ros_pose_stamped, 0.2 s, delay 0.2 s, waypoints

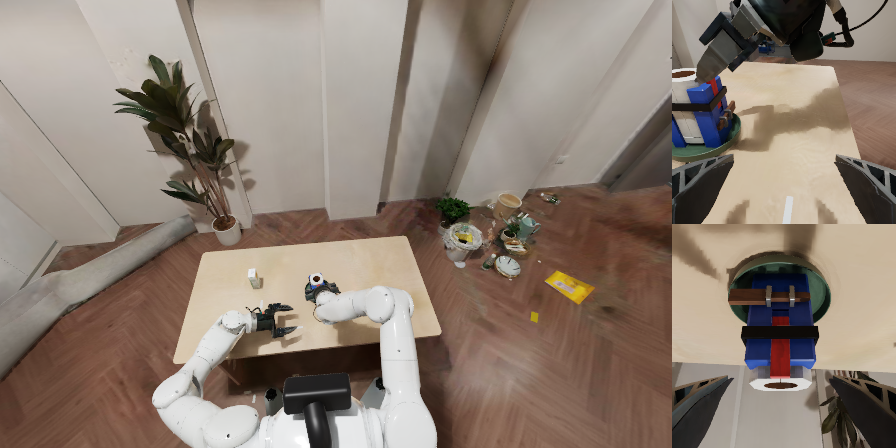R 587 4 137, 75 15 -64, -21 98 -1, 79. L 455 127 99, 19 -91 -36, -98 -21 0, 79. Camera -78 -30 1257, 68 -5 -73, -7 -100 0
right_pose: {position: {x: 0.5868, y: 0.0041, z: 0.1372}, orientation: {x: -0.099, y: 0.901, z: 0.039, w: 0.420}}
right_gripper: {position: 0.0786}
left_pose: {position: {x: 0.4549, y: 0.1265, z: 0.0988}, orientation: {x: 0.640, y: -0.520, z: 0.440, w: 0.356}}
left_gripper: {position: 0.0791}

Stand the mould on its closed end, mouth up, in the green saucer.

right_pose: {position: {x: 0.5731, y: 0.0018, z: 0.1537}, orientation: {x: -0.098, y: 0.903, z: 0.040, w: 0.416}}
right_gripper: {position: 0.0792}
left_pose: {position: {x: 0.4549, y: 0.1264, z: 0.0988}, orientation: {x: 0.639, y: -0.521, z: 0.438, w: 0.358}}
left_gripper: {position: 0.0792}
